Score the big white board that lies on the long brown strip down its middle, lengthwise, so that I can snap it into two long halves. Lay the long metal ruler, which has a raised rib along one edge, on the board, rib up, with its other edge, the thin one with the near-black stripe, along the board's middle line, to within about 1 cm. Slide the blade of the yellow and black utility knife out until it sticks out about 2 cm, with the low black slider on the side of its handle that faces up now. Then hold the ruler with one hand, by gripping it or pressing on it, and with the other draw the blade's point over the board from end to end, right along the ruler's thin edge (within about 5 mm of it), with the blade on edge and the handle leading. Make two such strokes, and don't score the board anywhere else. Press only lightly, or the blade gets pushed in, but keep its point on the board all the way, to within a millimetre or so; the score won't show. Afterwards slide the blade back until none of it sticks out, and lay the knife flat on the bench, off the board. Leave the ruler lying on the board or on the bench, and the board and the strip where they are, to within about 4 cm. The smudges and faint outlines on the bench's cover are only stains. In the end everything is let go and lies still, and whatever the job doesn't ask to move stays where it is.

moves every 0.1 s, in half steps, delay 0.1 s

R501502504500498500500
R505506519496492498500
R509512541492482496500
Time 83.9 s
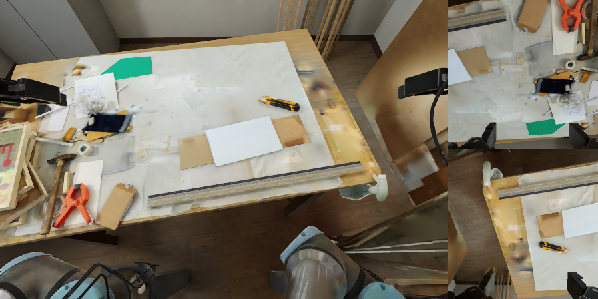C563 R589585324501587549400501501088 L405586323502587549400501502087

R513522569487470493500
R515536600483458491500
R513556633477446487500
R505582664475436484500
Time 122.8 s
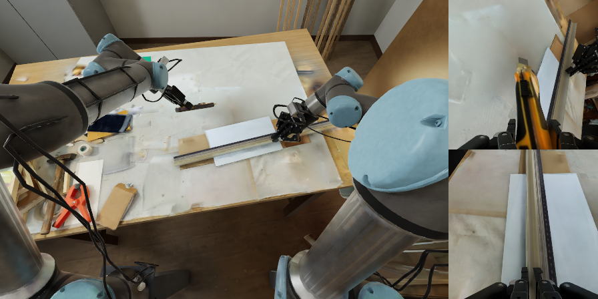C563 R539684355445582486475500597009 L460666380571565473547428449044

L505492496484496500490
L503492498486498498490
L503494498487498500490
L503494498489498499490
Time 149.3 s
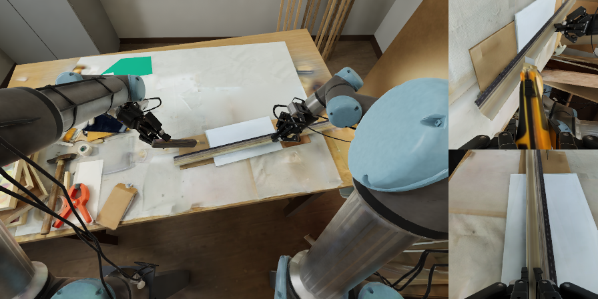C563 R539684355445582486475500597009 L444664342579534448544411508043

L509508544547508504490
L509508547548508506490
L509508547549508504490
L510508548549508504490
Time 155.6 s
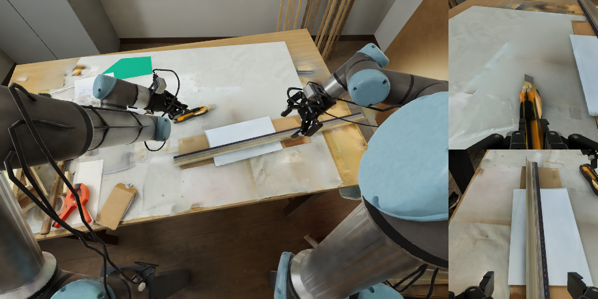C563 R547666357444582485475500597088 L455679389565571526537500407016

L521500511500500500487
L520500510
L516500508
L515498509
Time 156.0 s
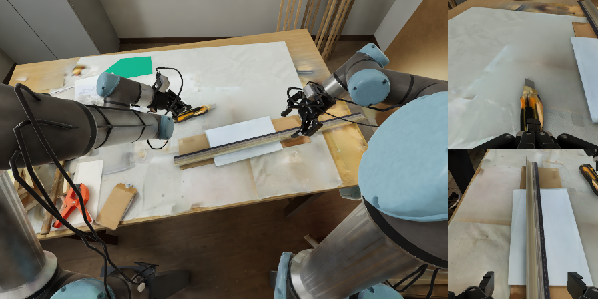C563 R547666357444582485475500597088 L457679390565571526537500407000

L513498507
L513500507
L513500507
L512500506
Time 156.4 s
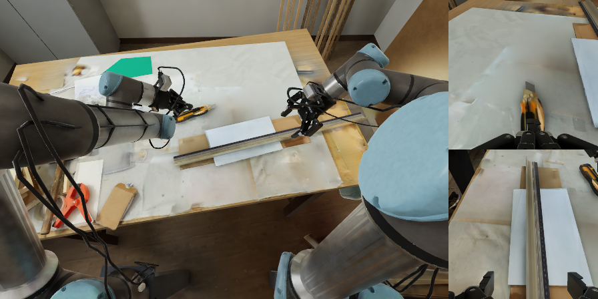C563 R547666357444582485475500597088 L459679391565571526537500407000

L511500507
L509500505
L509500505
L508500504
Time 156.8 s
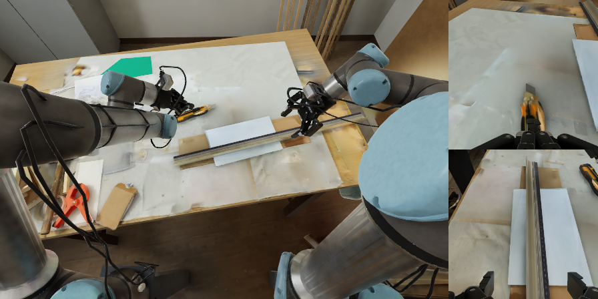C563 R547666357444582485475500597088 L460678391565571526537500407000

L508502504
L507504505
L507504505
L507506505500502500500
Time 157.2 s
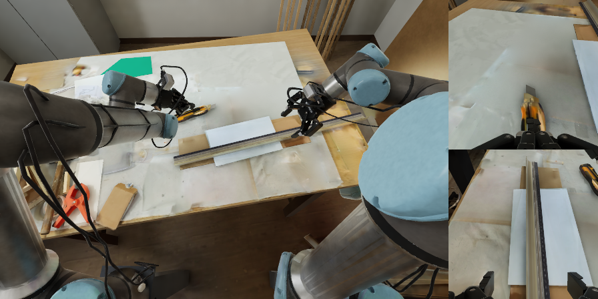C563 R547666357444582485475500597088 L461679392565571526537500407000

L507506505
L508506504
L508506504
L507506502
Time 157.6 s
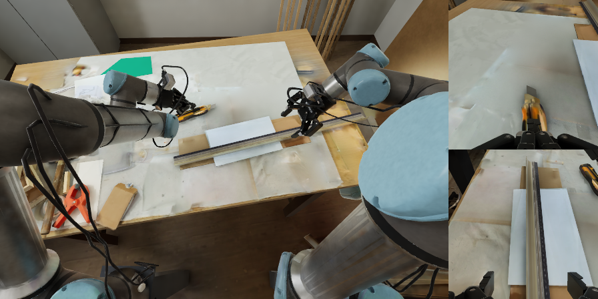C563 R547666357444582485475500597088 L462679392565571526537500407000

L504504502
L504502502
hold
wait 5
L503504500
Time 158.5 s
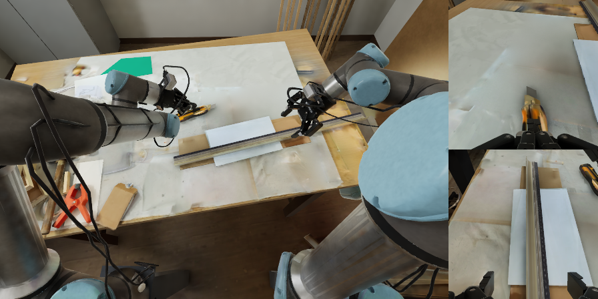C563 R547666357444582485475500597088 L462680393566571525536500407000

L504506502
L505510503
L507512505
L508512507
L508514507
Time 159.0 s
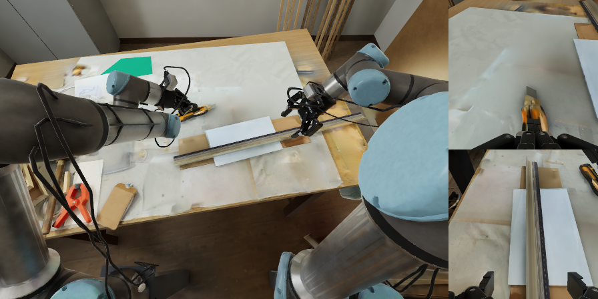C563 R547666357444582485475500597088 L463681393566571525536500407000

L507514505
L505516503
L502512503
L501508502
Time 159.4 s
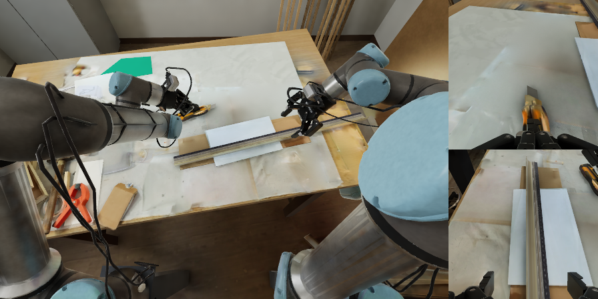C563 R547666357444582485475500597088 L464682394566571525536500407000

L493506498
L486504496
L480504490
L474504490
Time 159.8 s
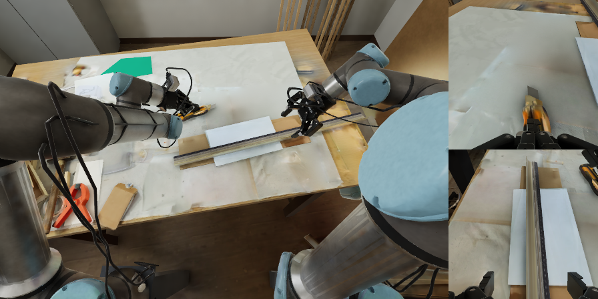C563 R547666357444582485475500597088 L464683394566571525536500407000

L470504488
L469504486
L467504488
L467504488
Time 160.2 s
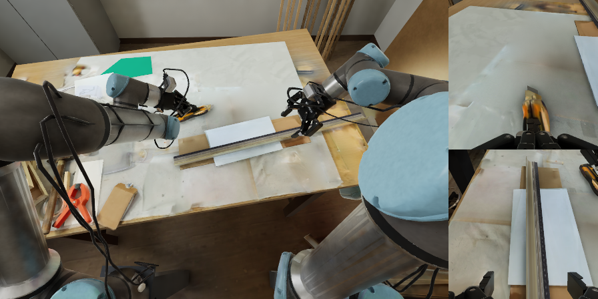C563 R547666357444582485475500597088 L462683393566571526536500407000

L467504488
L467504488
L473504488
L480504490
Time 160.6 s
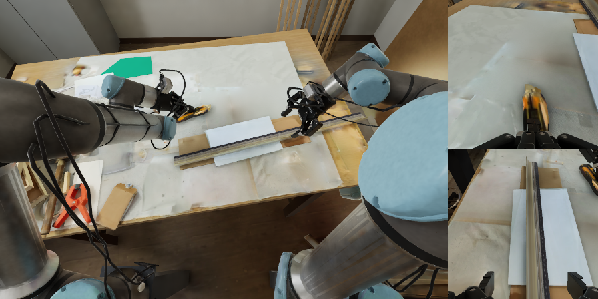C563 R547666357444582485475500597088 L458683392566571525536500407000

L485504494
L491504495
L492492496
L493482498
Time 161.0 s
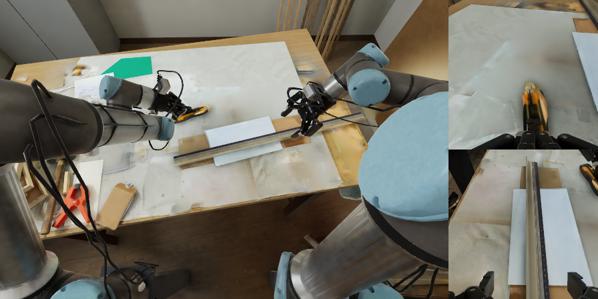C563 R547666357444582485475500597088 L457683391566571526536500407000

L492470496
L490460497
L486456496500498500540
L482456494500498500540
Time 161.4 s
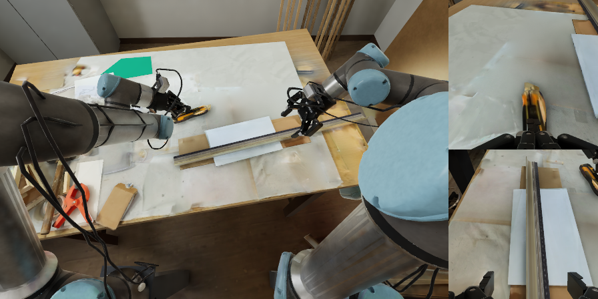C563 R547666357444582485475500597088 L456680391566571525536500407000

L478456492500498500540
L474456490500498500540
L474458490500500500540
L471458489500500500540
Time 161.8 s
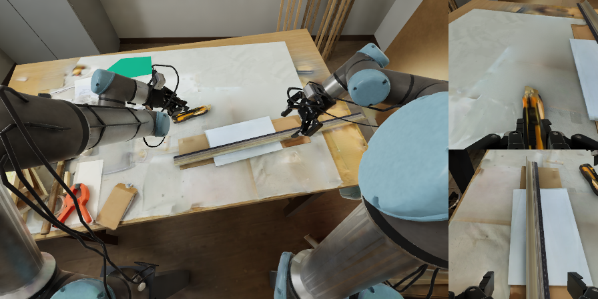C563 R547666357444582485475500597088 L454675390566571526537500407032

L471458489500500500540
L471458489500500500540
L471458489502500499540
L473458488502500499528
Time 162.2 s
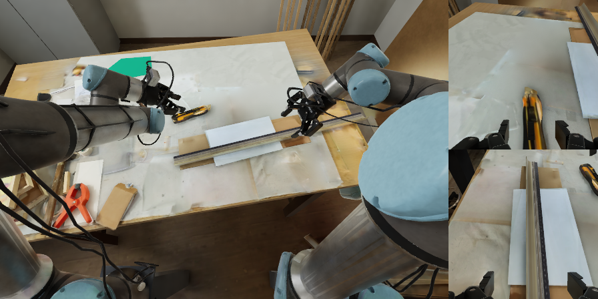C563 R547666357444582485475500597088 L451670389566571525537499407066

L477468490500500500514
L484478492500500500508
L489486496
L493492498
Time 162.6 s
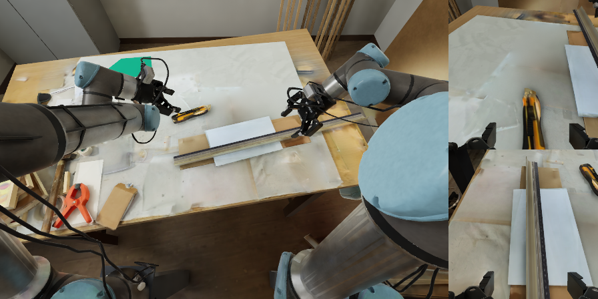C563 R547666357444582485475500597088 L449667388566571525537500407087

L496496498
L496496498
L497498500
hold
